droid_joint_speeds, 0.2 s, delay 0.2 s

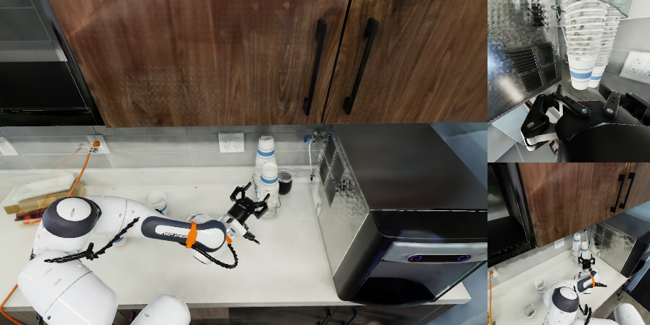R joints 57 66 -65 -138 -127 121 -147, 559 -294 250, 72 -65 24, 66 75 2, 89. Camera -125 -215 1043, 72 -2 -69, -3 -100 -1

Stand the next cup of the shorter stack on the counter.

[0.01, 0.08, 0.00, 0.02, 0.04, -0.01, 0.03, 0.00]
